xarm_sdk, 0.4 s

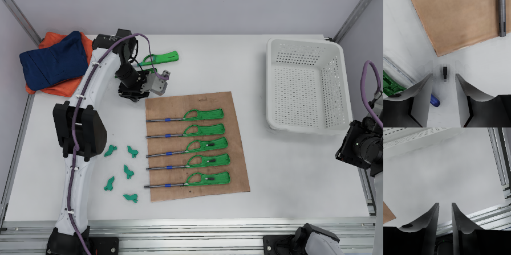R 226 -400 185, 45 -20 -87, -40 -92 0, 20. L 492 186 33, -8 -35 -93, -96 27 -2, 28. Camera 10 10 870, 39 -2 -92, -1 -100 1
right.set_servo_cartesian([225.9, -399.7, 184.7, 179.7, -29.5, -23.2])
right.set_gripper_position(186)
left.set_servo_cartesian([492.0, 186.2, 33.1, -179.0, -21.2, -105.7])
left.set_gripper_position(265)

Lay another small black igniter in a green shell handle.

right.set_servo_cartesian([225.7, -399.6, 184.5, 179.7, -29.5, -23.1])
right.set_gripper_position(174)
left.set_servo_cartesian([490.6, 185.8, 15.3, -181.2, -21.0, -105.3])
left.set_gripper_position(268)
